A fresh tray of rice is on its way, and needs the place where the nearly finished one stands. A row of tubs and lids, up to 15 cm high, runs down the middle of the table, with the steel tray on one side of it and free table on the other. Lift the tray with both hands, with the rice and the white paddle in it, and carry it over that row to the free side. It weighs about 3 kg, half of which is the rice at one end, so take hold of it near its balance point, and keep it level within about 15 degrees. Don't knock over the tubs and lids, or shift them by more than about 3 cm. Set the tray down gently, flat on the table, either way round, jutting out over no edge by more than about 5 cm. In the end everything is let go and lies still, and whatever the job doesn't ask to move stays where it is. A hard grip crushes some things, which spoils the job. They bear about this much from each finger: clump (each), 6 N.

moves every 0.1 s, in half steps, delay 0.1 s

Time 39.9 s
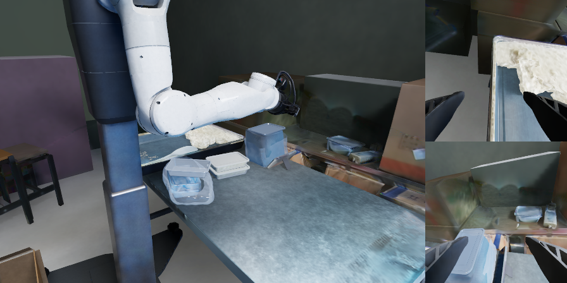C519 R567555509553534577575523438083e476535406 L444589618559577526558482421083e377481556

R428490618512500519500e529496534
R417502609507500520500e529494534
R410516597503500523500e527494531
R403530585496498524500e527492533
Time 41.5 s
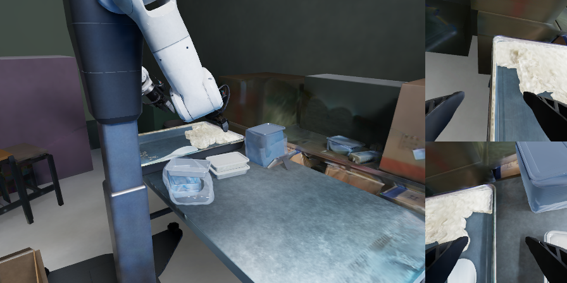C519 R509584536532578553557529423083e492529424 L444589618559577526558482421083e377481556

hold
hold
hold
hold
R501520506500500500460 L506518501500500500463
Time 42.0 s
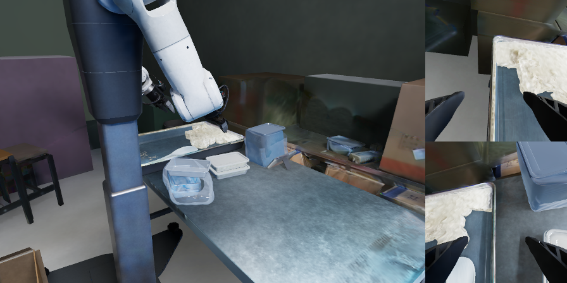C519 R509585536532578553557529423083e492529425 L444589618559577526558482421083e378482556

R501538515500500500460 L510534502500500500463
R497556522500500500465 L515550499500500500476
R497562528500500500484 L509558504500500502493
R498550518498500501494 L506546501
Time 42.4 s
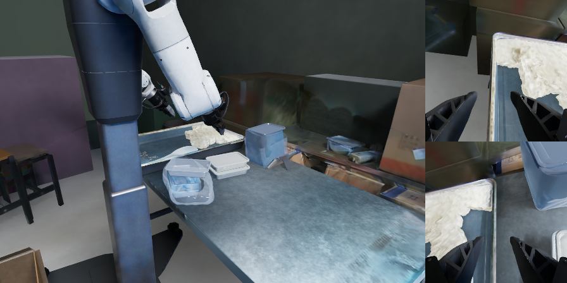C519 R509595540532578554557529423035e490529429 L448598618559576526558482420047e383488556

R500550518 L505544505
R500558525 L509552504
R499556522 L511552499501500502500
R500548516 L503540505
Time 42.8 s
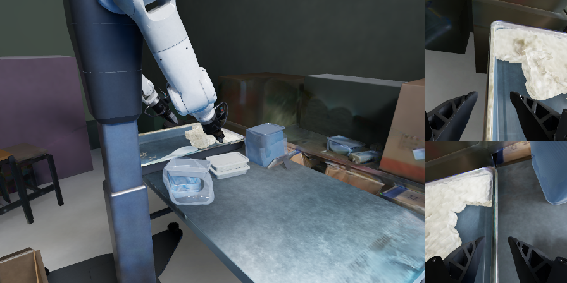C519 R509605544532578553557529423034e488527436 L451607618559577526558482421046e391496555

R501540515 L503534505
R500534510 L503530503
R500526508 L501524504
R500520508 L500520502
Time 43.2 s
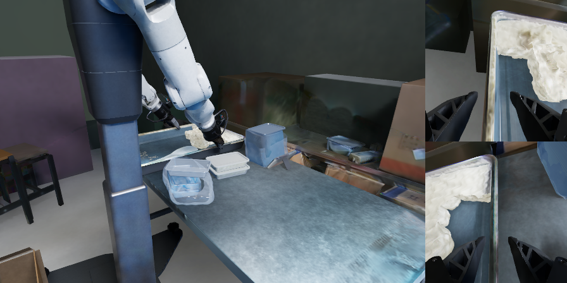C519 R509612547532579553557529423034e485525443 L452613619558577527558483421046e396502553

R499510506 L498512500
R499508504 L498508501
R499510506 L500510500
R498512508 L502514499
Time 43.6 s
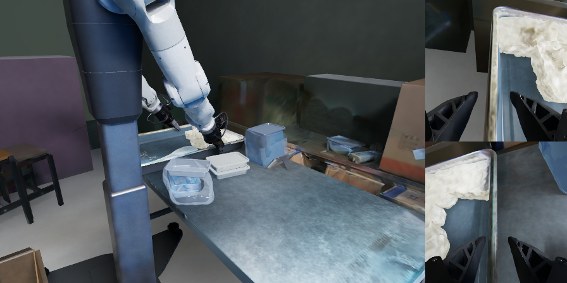C519 R509615547532579553557529423034e483524446 L453615619558577527559483421046e400505552

R498512508 L502514500
R499512506 L500512502
R499508504 L498508501
L498504500
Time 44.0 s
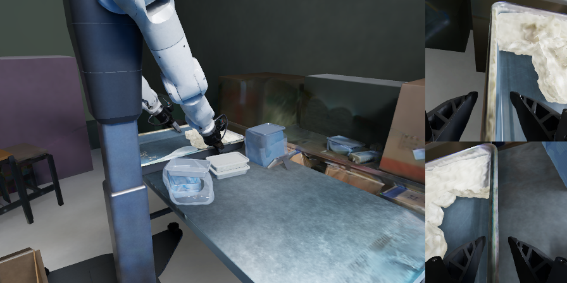C519 R509617548532579553557529423034e482522449 L453617619558577527558483421046e403508550

hold
R497498503
R497498503
R497498503
hold
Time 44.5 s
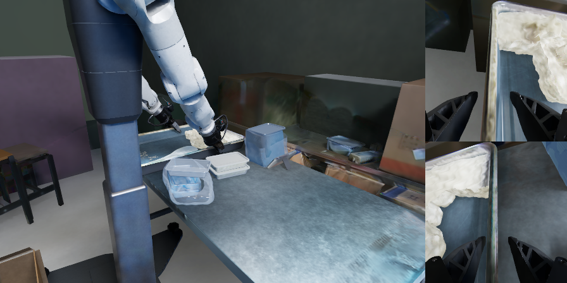C519 R509617548532579553557529423034e482522450 L453617619558577527558483421046e403508550

hold
hold
hold
R500500500502500500466 L500500500500500500460
R500500500502500500466 L500500500500500500460
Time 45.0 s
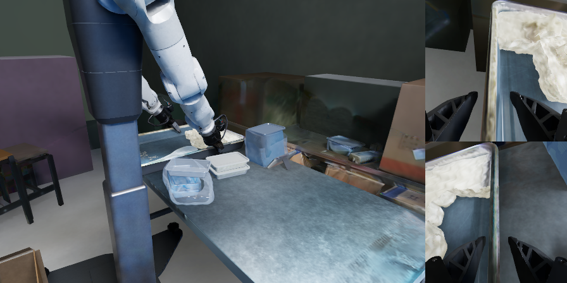C519 R509617549532578553557529423020e482522450 L453617619558577527558483421032e403508550

R501502496500500500481 L500500500500500500469
R499502498500500500488 L502500499500500498485
R498502500500500500488 L502500499500500498485
R498502500500500500488 L502500499500500500485
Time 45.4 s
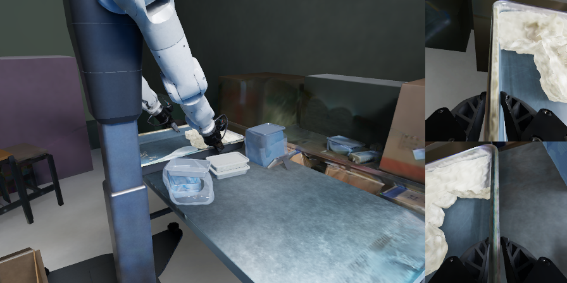C519 R509617549532578554557529423013e482522450 L453617619558577527559484421016e403508550

hold
hold
R498498500 L502498499
R498494500 L502496499498500500490
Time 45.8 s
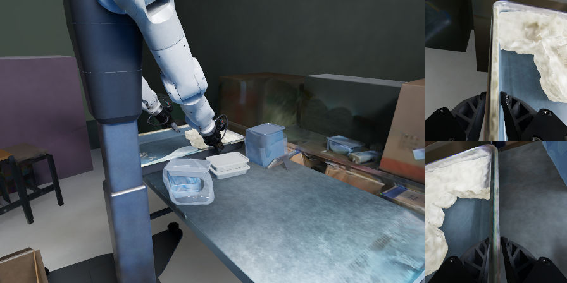C519 R509617549532578553557529423013e482523449 L453617619558577527559484421016e403508550

R498490500 L504494499497500497490
R499484504 L503490503497500495490
R498478508 L502484507497500495490
R497474514 L500478510495498495490
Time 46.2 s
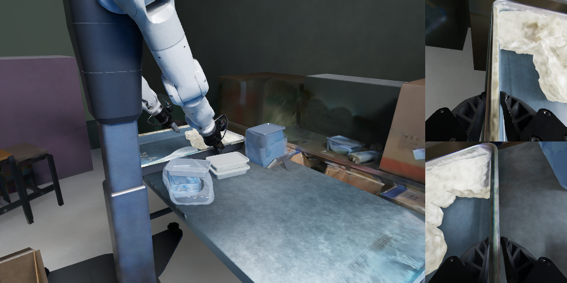C519 R509617546532579551556527422013e483524447 L453617617559577523557480421015e402508550

R498464518 L501468515496498493490
R499456522506500499490 L504458517496498491490
R501446523506500499490 L507448520500496492490
R501442523506500499490 L509444521502496492490
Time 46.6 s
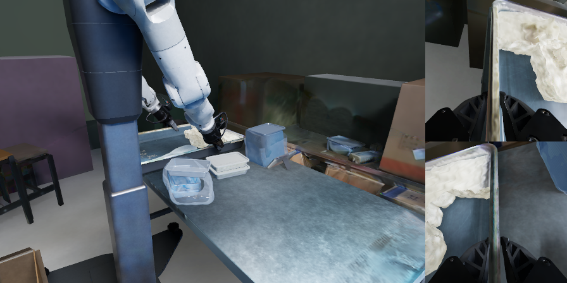C519 R509613546532580551557527422013e485525443 L452613616560577519557475422013e398504552

R503436521508500500490 L512438519501498494490
R505432522508500500490 L512432519503498495490
R505424522506500499490 L514424520505498495490
R507420522506500499490 L514418520503498495490
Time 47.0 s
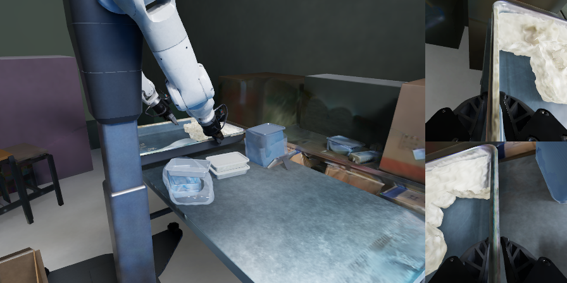C519 R508603546532580551557527422013e487526440 L452604616560577519558474423013e390494556

R511412523506500499490 L519410521504500493490
R511404523507500498490 L521404522506500493490
R521398515509500498490 L527400515506498493490
R525398508509500498490 L533398508504498493490
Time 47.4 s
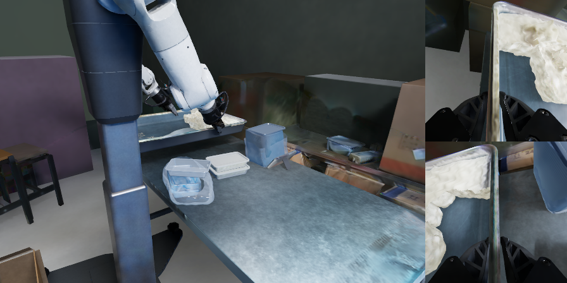C519 R509590547531580551557527422013e491526436 L453589617560578519558474423013e382484557

R536404495507502498490 L543404494504500493490
R541408485507502498490 L547406487504500493490
R547422475507502498490 L551418476504500493490
R548430471507500498490 L554428472504500493490
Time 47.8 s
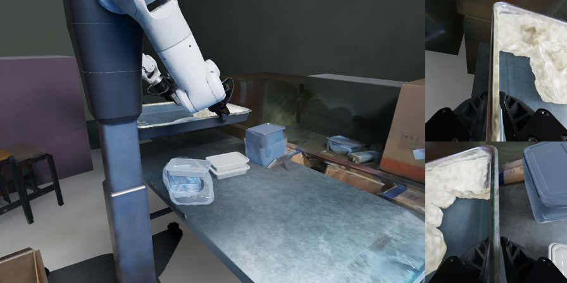C519 R516576541532580551557527422013e495526430 L459576611560577519558474423013e376477557

R543446469506500499490 L548444473503500495490
R537454474506502499490 L543450478506498493490
R529462484506502499490 L534458488506498493490
R523468491507500498490 L530464495504500493490
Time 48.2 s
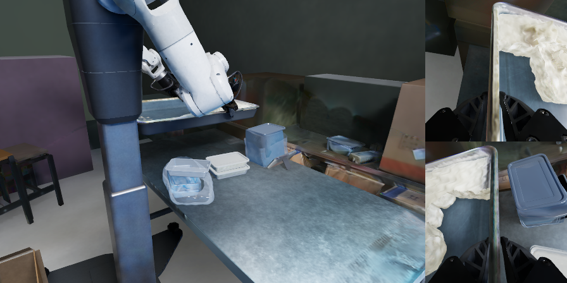C519 R522571534531580551557527422013e499526424 L464571604560578519558474423013e373474556

R516472502507500498490 L523468506504500493490
R510476509506502499490 L518472513503498495490
R505476512506502499490 L514474518505498495490
R507476512507502498490 L515474516506500493490
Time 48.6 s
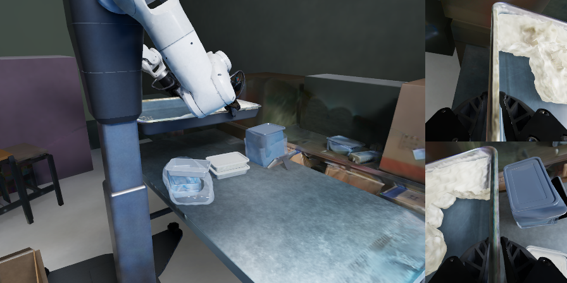C519 R523571532531580551557528422013e500526422 L466570602560578519558474423013e373473556

R507474512507500498490 L515474516506500493490
R507476512e511492505 L515474516504498493490
R505480512 L511480513503498495490
R502488507 L506488508
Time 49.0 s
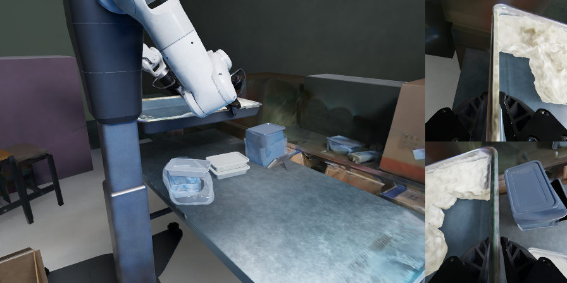C519 R524568533532578553557529423013e500525422 L467568604562576520558474423013e373473556

R497496503 L501494504
L501496504
L501496502
L501496502
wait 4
R506498491 L508498492
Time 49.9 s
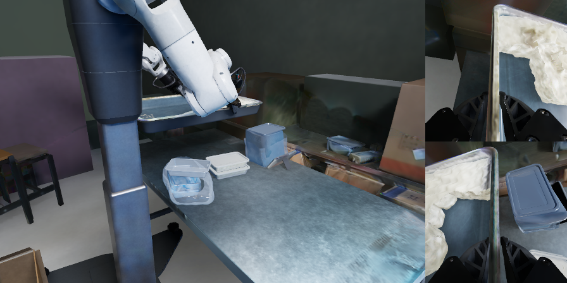C519 R524568534532578554557529423013e501525421 L467567604562576521558474423013e373473556

R513496482 L512494484
R522494470 L522494468
R528494460 L528494460
R540498446 L540496446
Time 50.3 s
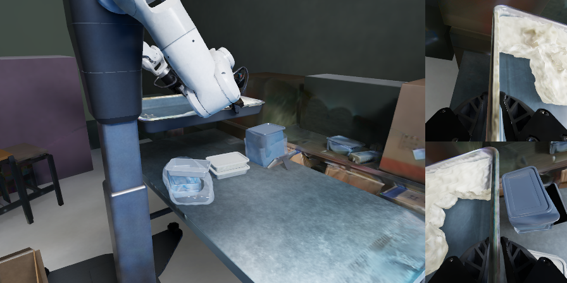C519 R527567529532578554557529424013e503524416 L471566599562576521558474423013e373473556

R546500437 L546498437
R556500425 L554498425
R559500418 L558498415
R566500409 L564498407
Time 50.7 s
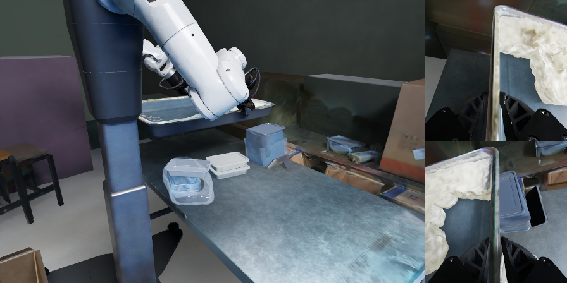C519 R537567515532578554558529424013e506521403 L481566585562576521558474423013e377476557

R569500406 L567498405
R571500404 L568500401
R571498404 L568498401
R571498402 L568498401
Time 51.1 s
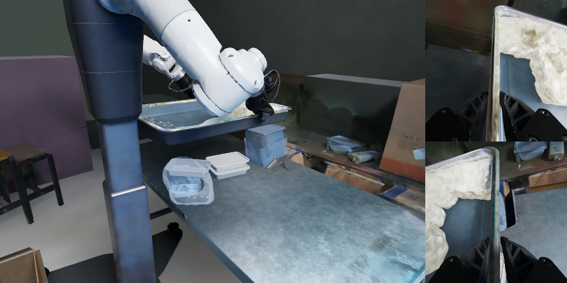C519 R551567496532578554558529424013e509514387 L494566566562576522559474423013e385483559

R573498403 L568498401
R573498403 L568498401
R573500403 L566498399
R574500401498502501490 L566498399500502500490
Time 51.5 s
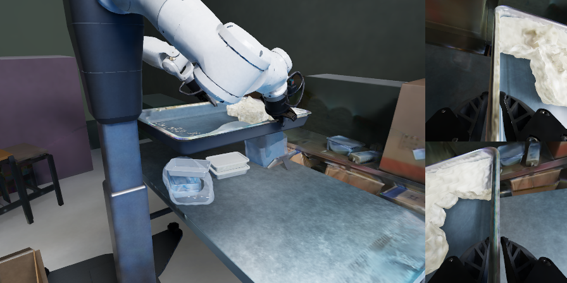C519 R564566477531578554558530424013e510504374 L508565548562576522559474424014e399492558

R574500399 L567500397
R574498399 L567500397
R574498401 L566500399
R576498399 L569500397
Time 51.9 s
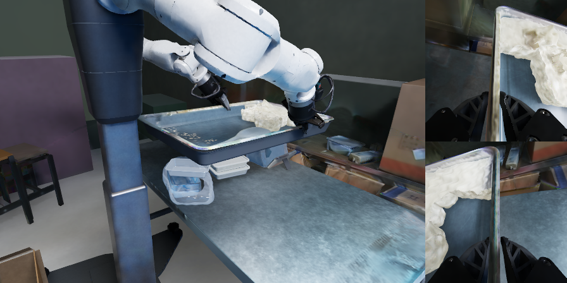C519 R578566458531579554558529424013e511494366 L521565528561576522560474424014e417500553

R576498399 L569500397
R576496399500502498490 L567500397
R576494399 L567498397
R569498395 L559502393
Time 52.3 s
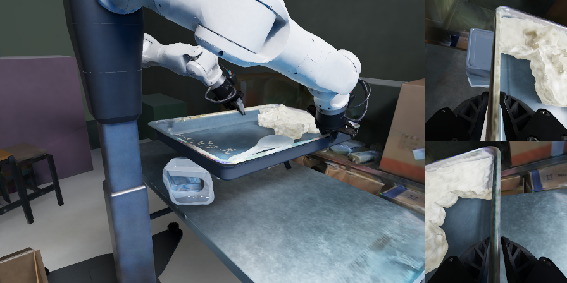C519 R591567439530578554559529425014e511488363 L535565509561576522560474424014e435506543

R562502392 L552508387502504499490
R550516389 L540522386
R540528388 L530536386
R525546397 L516554393
